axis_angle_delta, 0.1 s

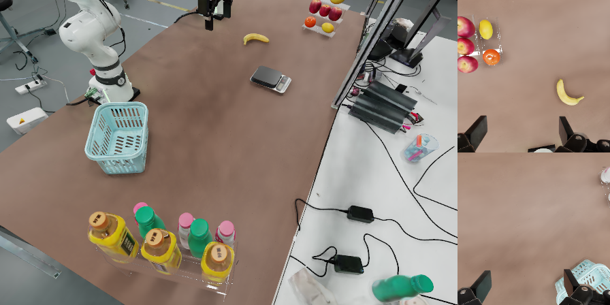R 535 -516 525, 6 -3 -100, -7 -100 2, 88. L 552 495 521, -4 0 -100, -17 -99 0, 87. Camera 855 -1140 881, -21 54 -81, 89 45 7

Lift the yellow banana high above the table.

left position: 0.5 -0.5 -1.4
